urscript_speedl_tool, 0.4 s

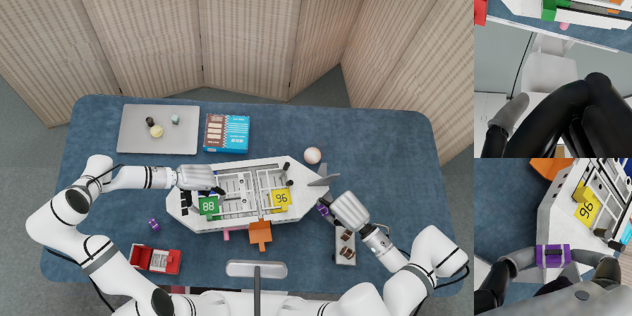R 276 1145 325, -52 81 26, -54 -55 64, 37, tips 2 95 126, -7 128 147, -14 80 85, -30 80 74, -46 82 67. L -73 1058 310, 28 70 -66, 94 -4 35, 53, tips 10 88 132, 27 135 147, 22 86 74, 40 82 70, 57 84 61. Camera 1337, 1 92 40, 100 -1 0

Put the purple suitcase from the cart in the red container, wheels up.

speedl(in_tool([0.204, 0.126, 0.083, -0.38, -0.57, -1.09]), a=5) # right
rq_move(255) # right
set_thumb([0.000, 0.000, 0.000]) # right
set_index([0.000, 0.000, 0.000]) # right
set_middle([0.000, 0.000, 0.000]) # right
set_ring([0.000, 0.000, 0.000]) # right
set_little([0.000, 0.000, 0.000]) # right
speedl(in_tool([0.030, 0.137, 0.021, 0.09, -1.02, -0.58]), a=5) # left
rq_move(98) # left
set_thumb([0.000, 0.000, 0.000]) # left
set_index([0.000, 0.000, 0.000]) # left
set_middle([0.000, 0.000, 0.000]) # left
set_ring([0.000, 0.000, 0.000]) # left
set_little([0.000, 0.000, 0.000]) # left
